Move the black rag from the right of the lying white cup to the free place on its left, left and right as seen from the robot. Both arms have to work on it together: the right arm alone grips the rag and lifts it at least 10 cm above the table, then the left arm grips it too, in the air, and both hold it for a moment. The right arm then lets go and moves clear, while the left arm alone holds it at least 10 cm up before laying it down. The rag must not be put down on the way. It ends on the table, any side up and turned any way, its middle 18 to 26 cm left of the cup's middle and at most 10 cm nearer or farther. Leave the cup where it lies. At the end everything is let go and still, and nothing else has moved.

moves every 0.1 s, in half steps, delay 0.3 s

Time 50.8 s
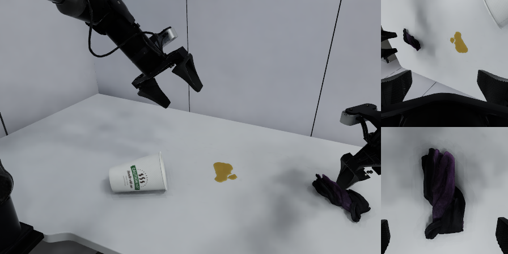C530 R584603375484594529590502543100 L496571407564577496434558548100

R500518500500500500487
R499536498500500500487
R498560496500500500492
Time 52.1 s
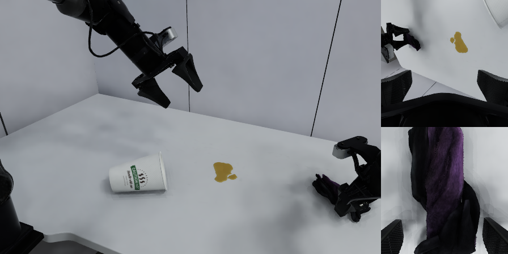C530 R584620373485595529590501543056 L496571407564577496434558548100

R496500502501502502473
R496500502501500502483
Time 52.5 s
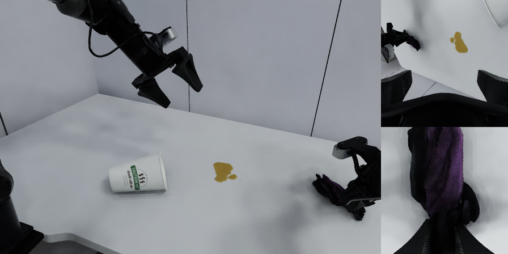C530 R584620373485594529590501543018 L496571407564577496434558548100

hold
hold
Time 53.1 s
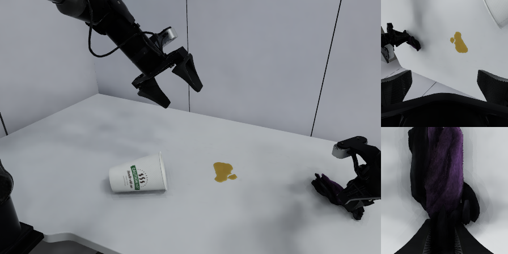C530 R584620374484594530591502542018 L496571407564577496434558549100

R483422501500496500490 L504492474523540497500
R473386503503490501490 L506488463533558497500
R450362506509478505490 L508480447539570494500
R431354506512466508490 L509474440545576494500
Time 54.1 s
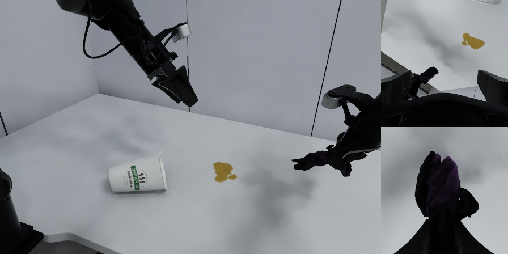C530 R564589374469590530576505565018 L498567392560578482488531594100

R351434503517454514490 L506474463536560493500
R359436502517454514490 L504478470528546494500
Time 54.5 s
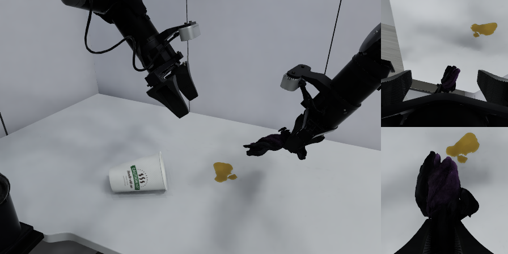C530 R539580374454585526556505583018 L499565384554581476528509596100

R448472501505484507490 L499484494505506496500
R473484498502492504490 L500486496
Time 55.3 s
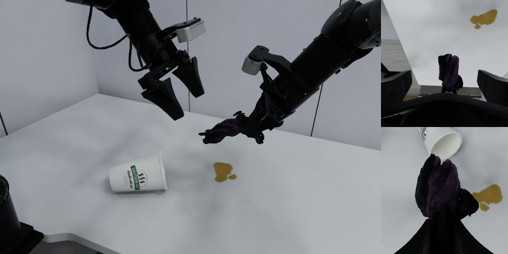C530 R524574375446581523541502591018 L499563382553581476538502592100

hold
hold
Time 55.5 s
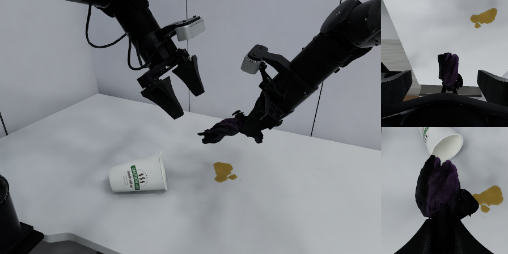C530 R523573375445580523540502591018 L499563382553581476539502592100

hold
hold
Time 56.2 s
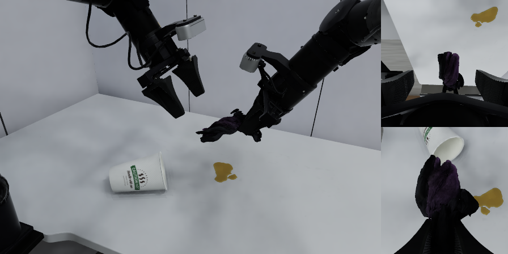C530 R523573375445580523540502592018 L500563380553581476540501592087

L540574492
L529556496
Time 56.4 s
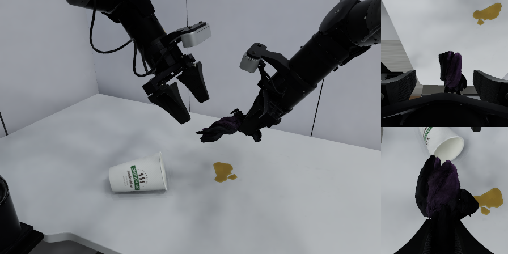C530 R523573375445580523540502592018 L504568379553581475541501591087

L523546497
L513534501499496503460
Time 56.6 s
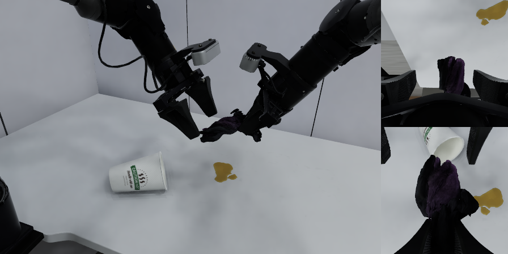C530 R523573375445580523540502592018 L507574377553581475541502591087

L505526502499496503460
L502520504499496503460
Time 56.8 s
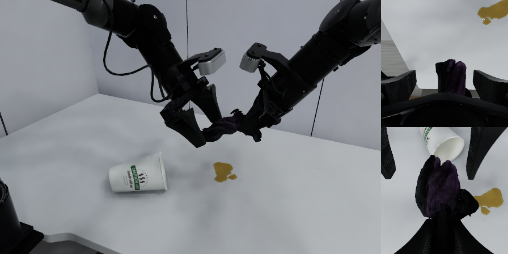C530 R523573375445580523540502592018 L509576377553581475541501591087

L500518504499496503460
L499516503499496503460
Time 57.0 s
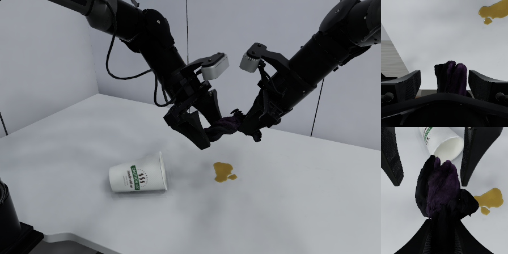C530 R523573375445580523540502592018 L510577376553581475541501591053

L498516501497498503477
R502500506 L498516501497498503482
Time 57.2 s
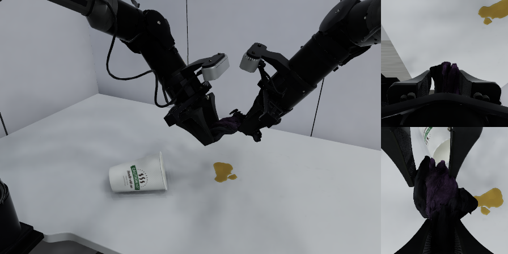C530 R523573374444580522539503592018 L510577377554581476540501592024

R504498505 L497512499499498503483
R504498505 L497510499499500503483
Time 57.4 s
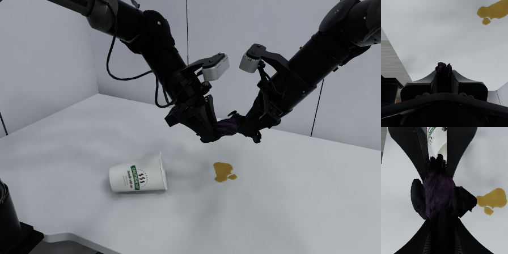C530 R522573374444580521539503592018 L510578377554581476540501592018

R503498503 L497508499
R502496504 L496506502
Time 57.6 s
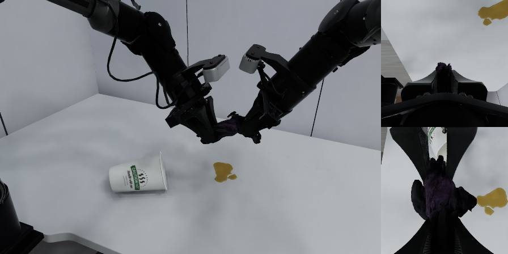C530 R522573374444580520538503592018 L511578377553581476539502592017

R502498504 L496504502
R503498503 L496504502
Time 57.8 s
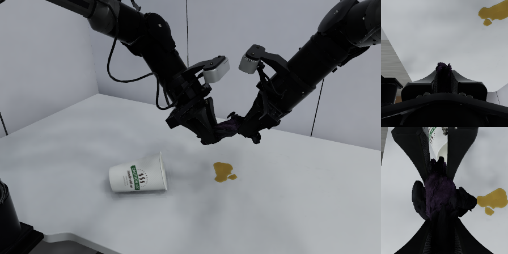C530 R522573374444580520538503592018 L511579377554581476539502592017

R503498503 L498504501
hold
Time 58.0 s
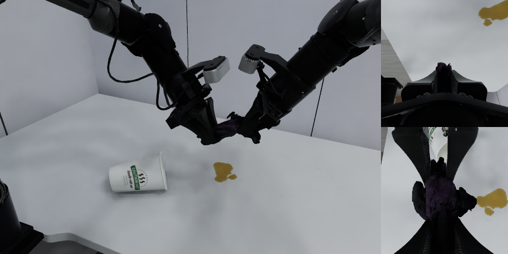C530 R522573374444580521538503592018 L511579377553581476539502592017

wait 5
R503498501502500499540
R503498501502500499540
R500498500500500500538
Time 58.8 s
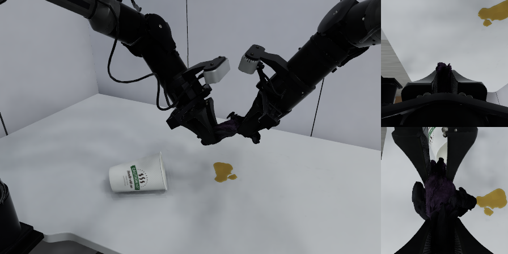C530 R522573374444580521538503592018 L511579377553581476539502592017

R495500493500496500518 L504484500
R494502492498494501505 L507482501499498494490
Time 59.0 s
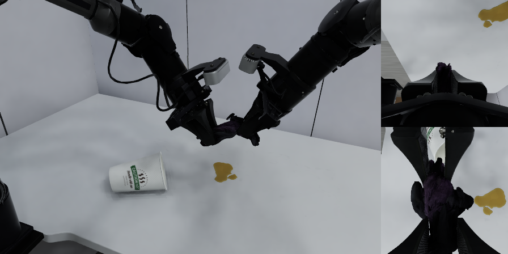C530 R523573375445580523541502591044 L510581377551582475540503592017

R494502492497494499500 L507484501
R494502492 L506484499
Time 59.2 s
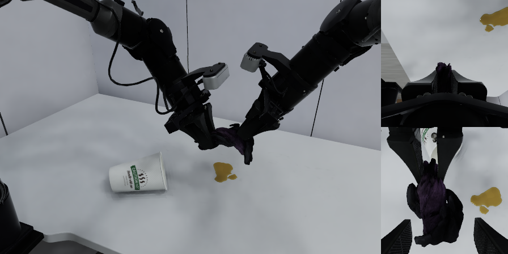C530 R523573375445580523541502591062 L509582377551583475540503592017

R496502495 L504486500
R509490490499496498538 L504488500
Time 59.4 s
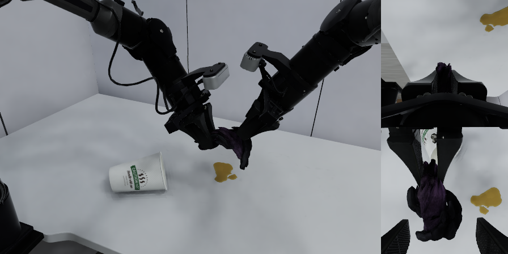C530 R523573375445580524541502591062 L510582377551582475540503592017

R520474485499496498538 L503492501
R540448466507508512525 L503496501
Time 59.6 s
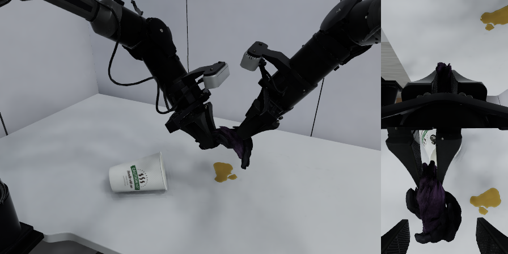C530 R523572376445580524541501591062 L510581377552582475539503592017

R558428449517520523507
R561430424526532539500 L481494511501496502490
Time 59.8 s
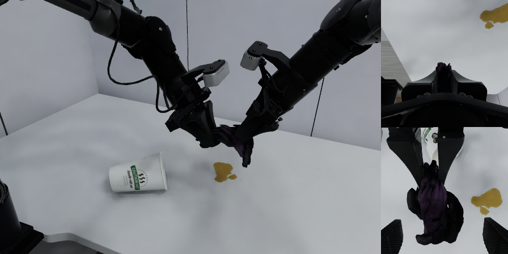C530 R523571374444580522540502592094 L510580377553581475539503592017

R554438409530538550500 L461492521501492502490
R540456420528536551500 L423488540500482504490
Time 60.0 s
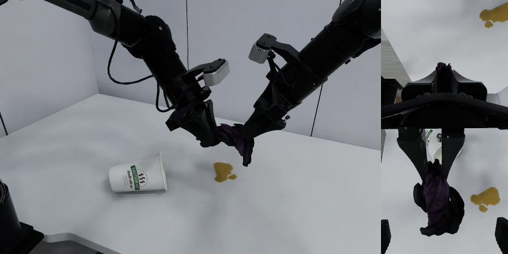C530 R528565371442576529544500590099 L510580377553581475539502592017

R525468437529532546500 L390490552499474509490
R511482465518520531500 L364492563499466513490
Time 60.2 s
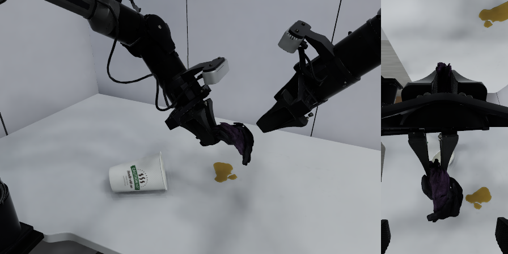C530 R534559364437566542554499584099 L509578378554581477538502593017

R502490484510510518500 L353496568499462513490
R498496494503502507500 L347502570497460514490
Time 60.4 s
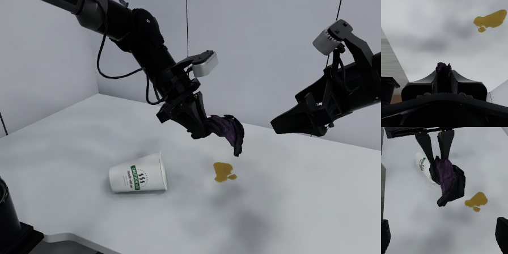C530 R537556358434553553563501578099 L501576382555581480531502595017

L347506570497460514490
R498504496 L346512568497460514490
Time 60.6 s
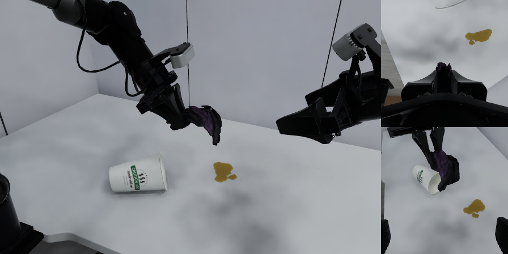C530 R537555357433547558566500575099 L490574389555583487521502598017

R498504496 L346516568497460514490
R498502496 L346520566497462514490
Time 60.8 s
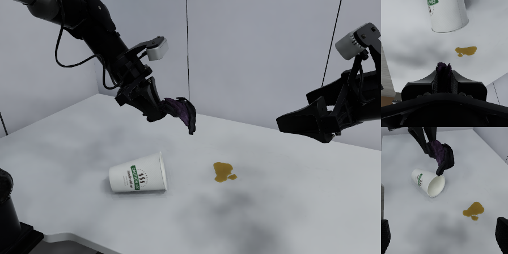C530 R537555357433546558566500575099 L478574396554584493507503600017

L348522566497462512490
L349534563497462512490
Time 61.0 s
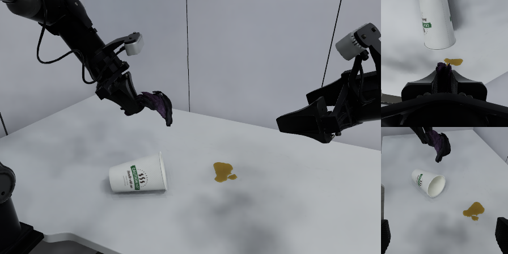C530 R537555357433546558566501575099 L466574402552585500495503600017

L351546564495460513490
L359574556494462511490
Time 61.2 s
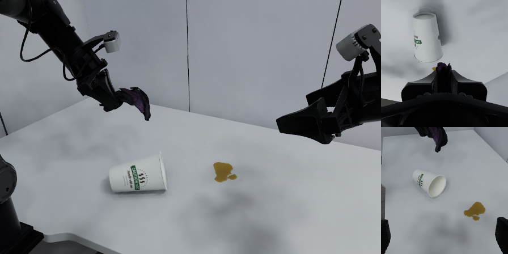C530 R537555356433546558566502575099 L453574408549587506483502599017

L365594550497464512490
L385624536498470512490
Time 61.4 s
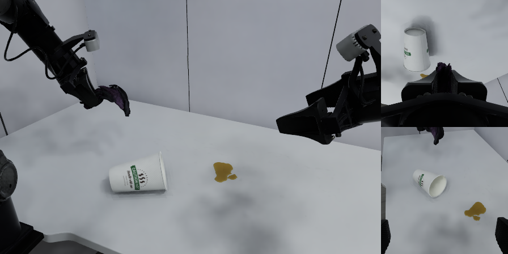C530 R537555356432546558566502575099 L441577413546588511472503596017

L402646520497476508490
L432648503497486503490
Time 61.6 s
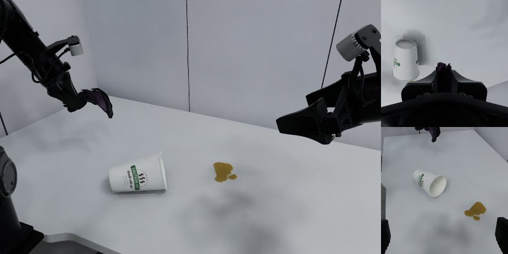C530 R537555356432546558566502575099 L431582418543589515462503592017

L452640495499494503490
L469612489
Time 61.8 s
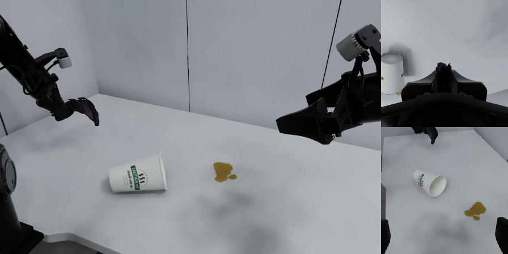C530 R537555356432546558566502575099 L422593420539590517455502589017

L479592487
L486568487
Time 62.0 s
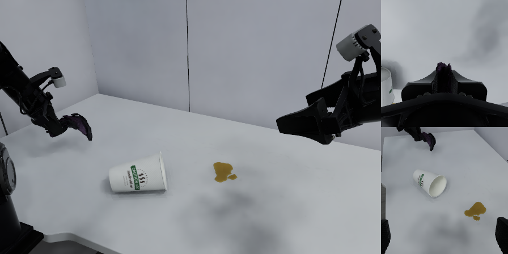C530 R537555356432546558566502575099 L418604420539590519453502588017

L490554487
L493538488
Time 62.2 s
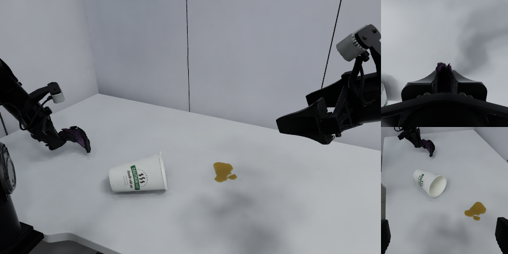C530 R537555356432546558566502575099 L416611420539590519454501589017

L496526486
L498520486494498501490
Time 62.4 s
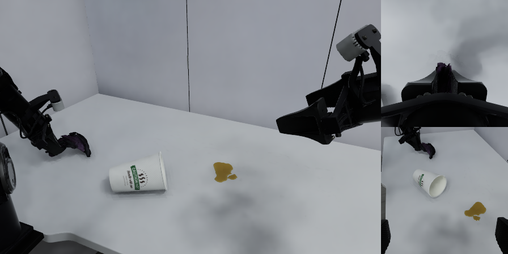C530 R537555356432546558566502575099 L416614420538590520453500588017

L498518486494498501490
L498518486494498501490
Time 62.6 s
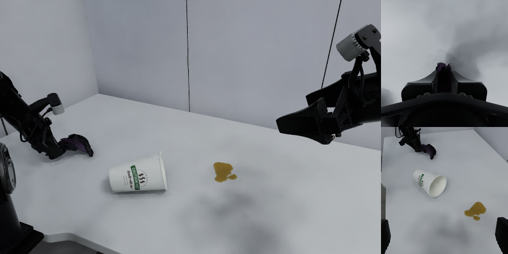C530 R537555356432546558566502575099 L415615420538590520453500588017

L498518486494498501490
L499514487
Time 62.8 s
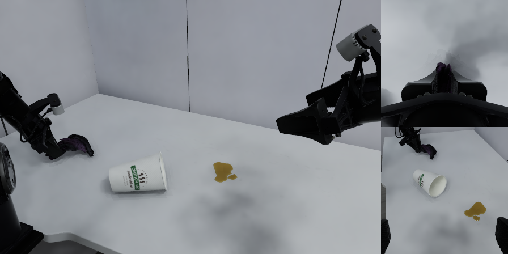C530 R537555356432546558566502575099 L415615420538590521453500588017

L499508492
L500504496
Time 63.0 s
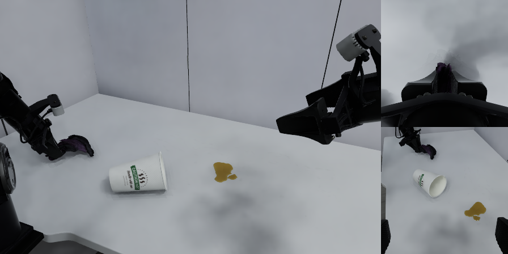C530 R537555356432546558566502575099 L415616420538590520453501588017

hold
hold
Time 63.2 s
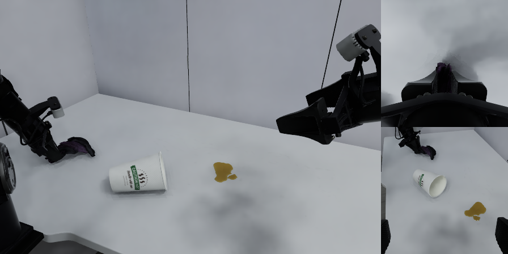C530 R537555356432546558566502575099 L415617419538591519453502588017

L499500498500500500540
L499500498500500500540
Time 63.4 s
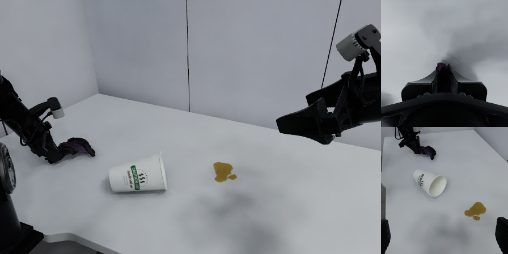C530 R537555356432546558566502575099 L415617419538591519453502588017

L500500500500500500537
L500500500500500500517
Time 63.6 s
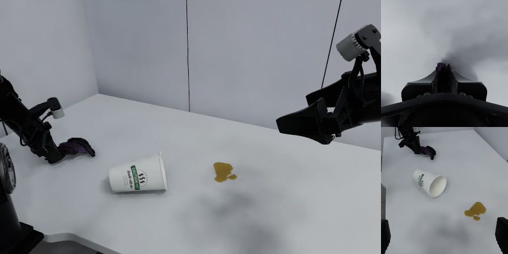C530 R537555356432546558566502575099 L415617419538591519453502588025

hold
hold
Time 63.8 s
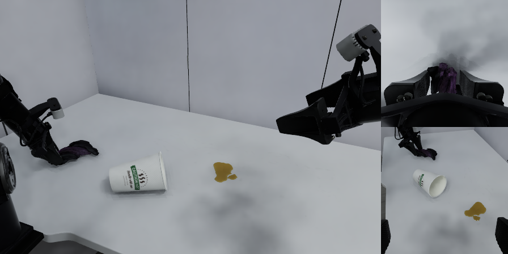C530 R537555356432546558566502575099 L415617418538591518452502588058

hold
hold
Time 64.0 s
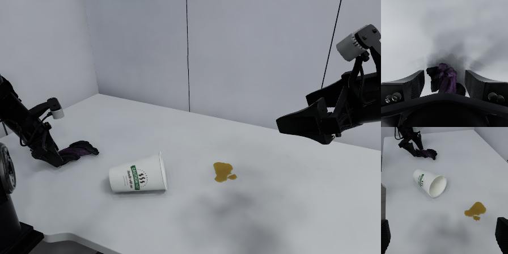C530 R537555356432546558566502575099 L415617418538591518452502588061

L495478498500500500524
L491456495500500500523
L483416492500502500512
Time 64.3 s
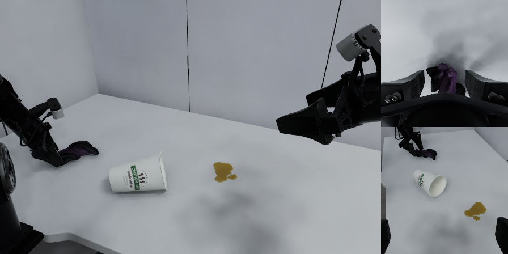C530 R537555356432546558566502575099 L415617418538591518452502588061

L480384489
L481388491
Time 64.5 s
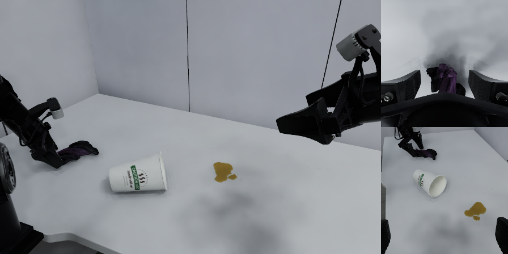C530 R537555356432546558566502575099 L414616418537591518452502588084

L484404489
L492442492
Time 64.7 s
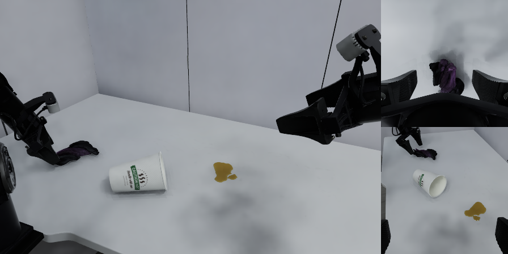C530 R537555356432546558566502575099 L412608417537591518452502588084

L497466497
L500482500
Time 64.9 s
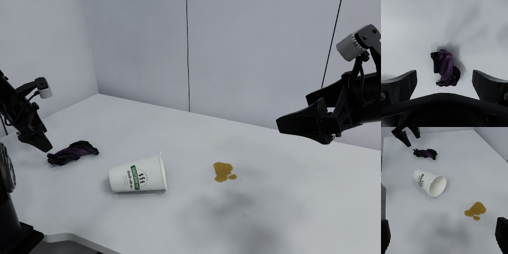C530 R537555356432546558566502575099 L411600417537591518453502588084

L501486502
L499486503
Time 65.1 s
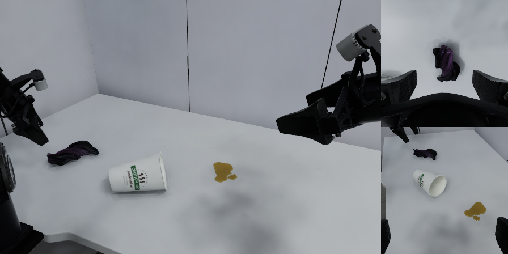C530 R537555356432546558566502575099 L410598416538591518453503588084

L499486503
L499488503
